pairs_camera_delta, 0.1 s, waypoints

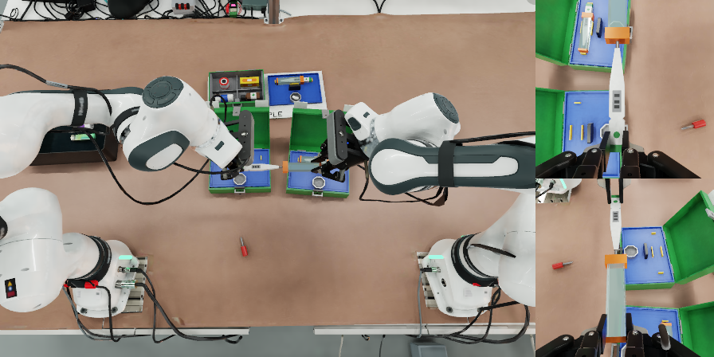R 131 -33 855, -57 27 78, 2 -94 34, 23. L -77 -33 852, 29 32 90, 1 94 -34, 16. Camera 1034, -1 -35 -94

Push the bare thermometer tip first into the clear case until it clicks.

R: position x=+1 y=+0 z=+0 rotation rx=-0.4 ry=-0.5 rz=+0.2 grip=-22 | L: position x=+9 y=+0 z=+1 rotation rx=-0.3 ry=-0.5 rz=+0.3 grip=-16
